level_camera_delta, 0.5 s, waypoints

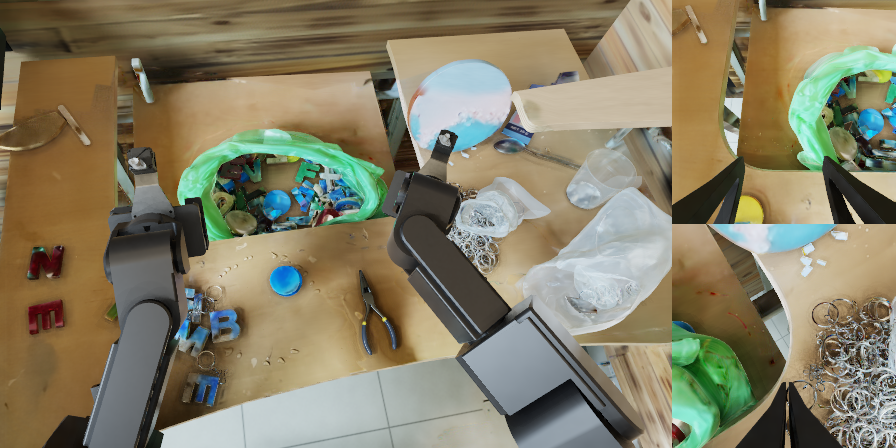R 197 658 359, 19 87 45, 93 -1 -36, 2. L -172 600 291, -14 73 67, 98 0 20, 60. Camera 750, 9 90 43, 100 -10 0

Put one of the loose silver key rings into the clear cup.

R499478509505499500498 L500500500500500500501
